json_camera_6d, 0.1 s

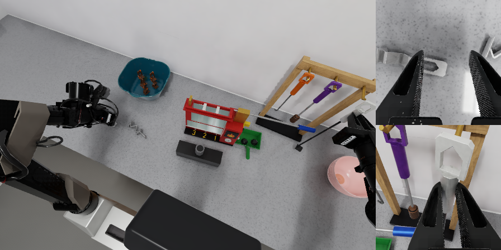R 435 -20 458, 20 -77 60, 98 19 -8, 16. L -312 -49 716, 15 -13 98, 92 37 -9, 42. Camera 727, 0 -42 -91
{"right": {"position": [0.435, -0.020, 0.458], "rotation": [0.047, -0.604, -0.796, 0.979, 0.187, -0.085], "gripper": 0.016}, "left": {"position": [-0.312, -0.049, 0.716], "rotation": [0.355, -0.919, -0.174, 0.923, 0.374, -0.092], "gripper": 0.042}}

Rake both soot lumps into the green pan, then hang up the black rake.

{"right": {"position": [0.435, -0.020, 0.458], "rotation": [0.048, -0.605, -0.795, 0.979, 0.187, -0.084], "gripper": 0.000}, "left": {"position": [-0.343, -0.061, 0.729], "rotation": [0.258, -0.962, -0.094, 0.961, 0.265, -0.080], "gripper": 0.042}}
